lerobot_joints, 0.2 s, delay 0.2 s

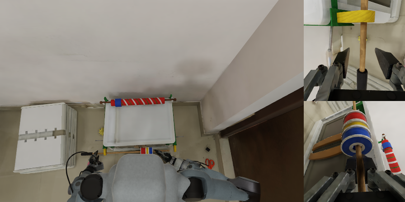R joints -82 23 -27 107 -58 10 39, 191 -72 275, 47 87 -18, 34 1 94, 10. L joints 146 -69 -57 -131 55 -7 8, 167 346 274, 71 -5 -71, -71 -4 -71, 45. Camera 65 -25 1568, 37 -1 -93, 0 -100 2
{"right_j1.pos": -81.6, "right_j2.pos": 23.0, "right_j3.pos": -27.0, "right_j4.pos": 106.6, "right_j5.pos": -57.7, "right_j6.pos": 9.7, "right_j7.pos": 38.9, "right_grip.pos": 10, "left_j1.pos": 146.4, "left_j2.pos": -69.4, "left_j3.pos": -56.8, "left_j4.pos": -131.2, "left_j5.pos": 54.8, "left_j6.pos": -6.9, "left_j7.pos": 8.4, "left_grip.pos": 44}

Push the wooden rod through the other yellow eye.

{"right_j1.pos": -81.5, "right_j2.pos": 21.8, "right_j3.pos": -26.7, "right_j4.pos": 105.0, "right_j5.pos": -57.1, "right_j6.pos": 11.5, "right_j7.pos": 40.9, "right_grip.pos": 0, "left_j1.pos": 146.4, "left_j2.pos": -69.4, "left_j3.pos": -56.8, "left_j4.pos": -131.2, "left_j5.pos": 54.8, "left_j6.pos": -6.9, "left_j7.pos": 8.4, "left_grip.pos": 45}
